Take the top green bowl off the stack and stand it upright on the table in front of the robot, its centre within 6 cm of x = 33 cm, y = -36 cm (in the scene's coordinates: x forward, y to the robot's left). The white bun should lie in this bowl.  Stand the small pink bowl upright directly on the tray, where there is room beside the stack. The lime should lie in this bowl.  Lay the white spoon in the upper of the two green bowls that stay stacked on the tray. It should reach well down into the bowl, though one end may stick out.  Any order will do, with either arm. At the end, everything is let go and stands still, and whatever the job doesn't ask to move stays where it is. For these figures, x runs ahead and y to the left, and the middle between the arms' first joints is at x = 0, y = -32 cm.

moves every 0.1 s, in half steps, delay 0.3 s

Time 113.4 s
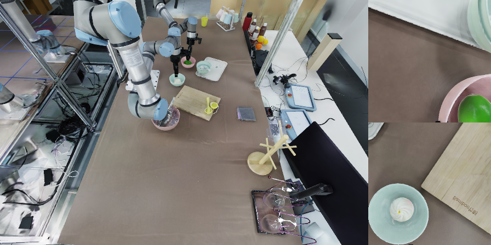C555 R484712508500600500511500401068 L513738602494595469482469407004

L582380501
L586378503
L586380503
L594374502
L586382503
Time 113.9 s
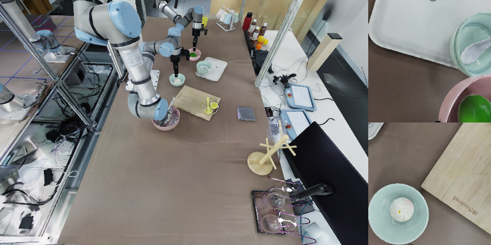C555 R484712508500600500511500401068 L525719603494595470482469407004

L578394501
L554424501
L534450500
L520472501
L510486501
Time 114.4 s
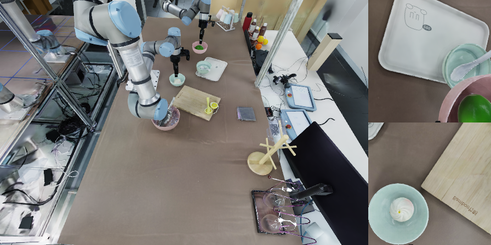C555 R484712508500600500511500401068 L538702603494595470482469407004

L504494502
hold
hold
L496504500
L496504500
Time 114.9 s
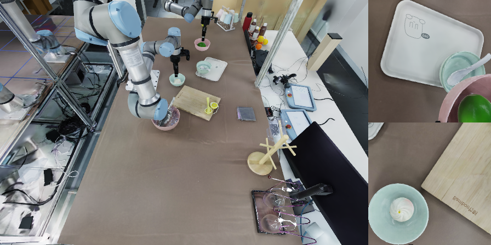C555 R484712508500600500511500401068 L541698603494595469482469407004

L496504500
L496504500
hold
hold
hold
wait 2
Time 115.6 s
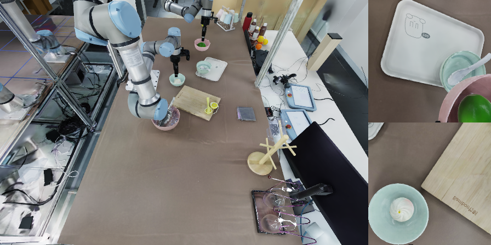C555 R484712508500600500511500401068 L540699603494595469482469407004

L510504499
L528520496
L558544494
L592572492
L622596493
L644614495
L656626499
L659630504
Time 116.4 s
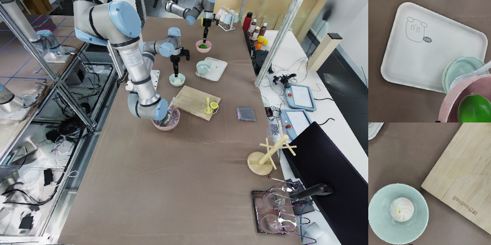C555 R484712508500600500511500401068 L547705603494595469482469407004

L653628509
L639620514
L619604515
L597584516
L571560514
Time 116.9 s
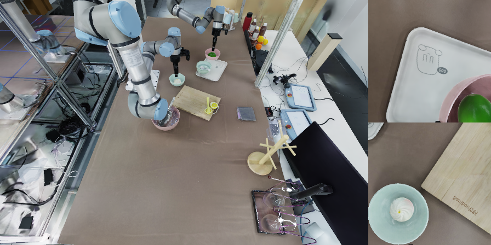C555 R484712508500600500511500401068 L570725603493595469482469407004

L547538509
L528520506
L516508503
L510502501
L506500500
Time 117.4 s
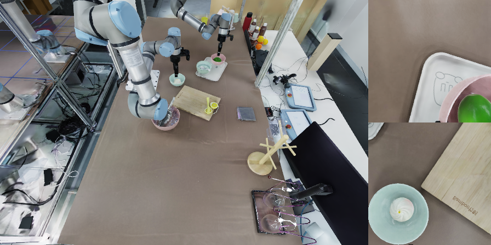C555 R484712508500600500511500401068 L582736605493595470482469407004

L504498500
hold
hold
hold
hold
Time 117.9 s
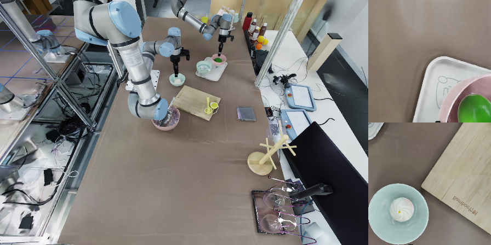C555 R484712508500600500511500401068 L583736605494595469482469407004

hold
L498506500
L498512500
L498516500
L498520500
L498522498
L498520498
L498518498
L498518498
L498516498
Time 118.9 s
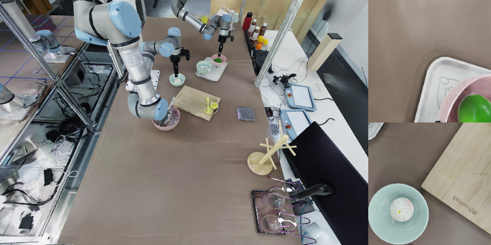C555 R484712508500600500511500401068 L583738605494595469481469407004

L498516498
L498514498
L498514498
L498514498
L498514498
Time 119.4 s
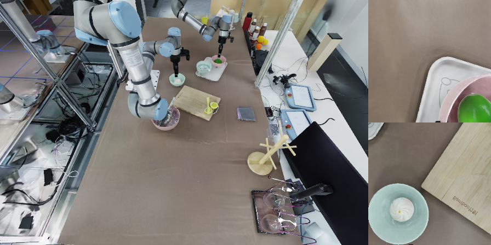C555 R484712508500600500511500401068 L583739605494595469481469407004

L498512498
L498512498
L498512498
L498512498
L498512498
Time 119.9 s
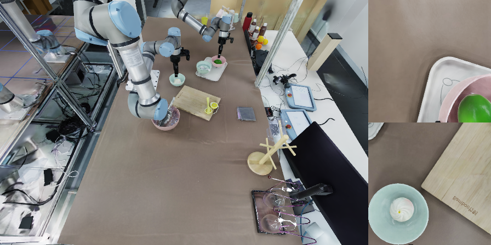C555 R484712508500600500511500401068 L583741605494595469481469407004

L498512498
L498512498
L498510498500500500531
L498508498500500500531
L498506498500500500531
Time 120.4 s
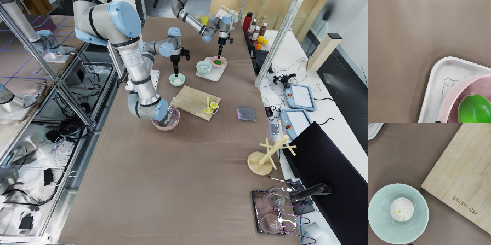C555 R484712508500600500511500401068 L583742605494595469481469407004

L498504498500500500531
L498504500500500500525
L498504500500500500508
hold
hold
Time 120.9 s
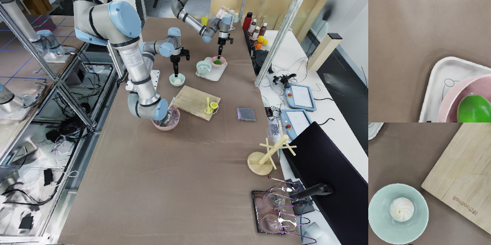C555 R484712508500600500511500401068 L583742605494595469481468407035

hold
L501476510
L503452520
L505410542
L508376564
L507354578
L507340588
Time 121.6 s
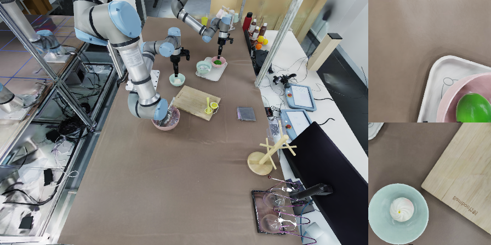C555 R484712508500600500511500401068 L583740606494595469481469407034

L504374570
L504390564
L503402556
L503428542
L502450530
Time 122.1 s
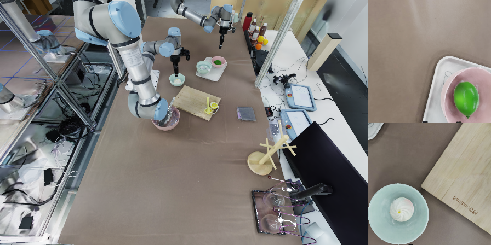C555 R484712508500600500511500401068 L584720616494595469481469407034

L501470520
L501484512
L500492506
hold
hold
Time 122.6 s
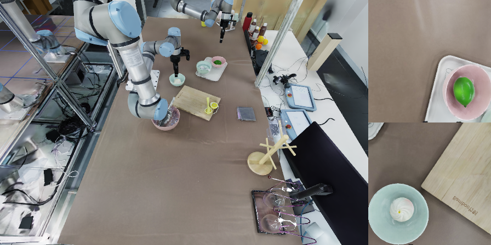C555 R484712508500600500511500401068 L584711621494595469481469407034

L500504498
L500506498
L500506498
L500506498
L500504498
hold
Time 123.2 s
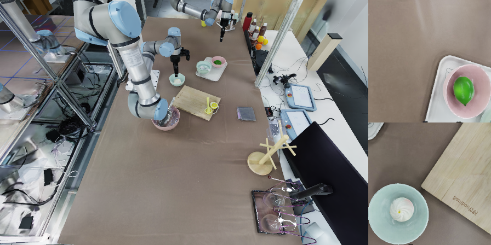C555 R484712508500600500511500401068 L584710622494595469481468407034

hold
hold
hold
hold
hold
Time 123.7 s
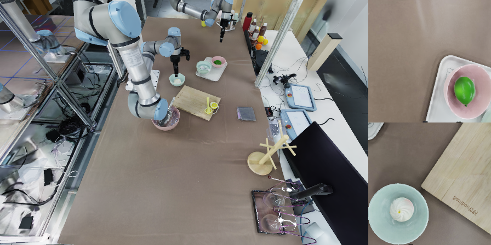C555 R484712508500600500511500401068 L584711622494595469482469407034

hold
hold
hold
hold
hold
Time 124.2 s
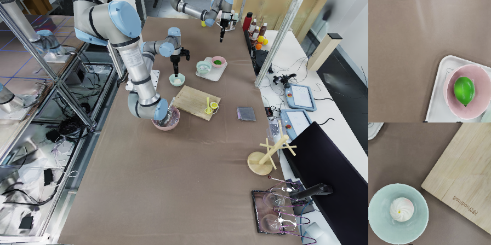C555 R484712508500600500511500401068 L584711622494595469482469407034

hold
hold
hold
hold
hold
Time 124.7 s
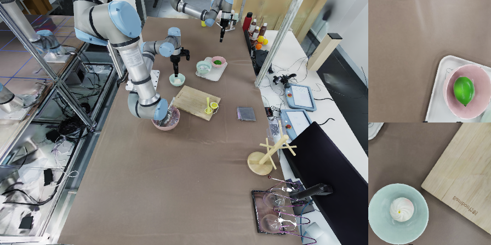C555 R484712508500600500511500401068 L584711622494595469481469407034

done
